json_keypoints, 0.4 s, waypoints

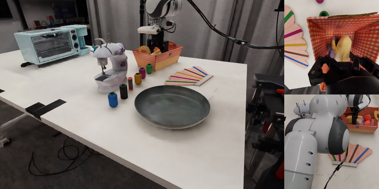R 683 -373 52, -1 1 -100, 92 -38 -1, 75. Camera 390 518 320, 36 -80 -49, -92 -39 -3
{"arm": {"points": [683.8, -373.6, 172.1, 639.1, -354.5, 52.5, 727.2, -391.1, 51.8]}}

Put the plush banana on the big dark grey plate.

{"arm": {"points": [688.7, -377.2, 166.4, 644.7, -358.7, 46.4, 731.7, -396.8, 46.3]}}
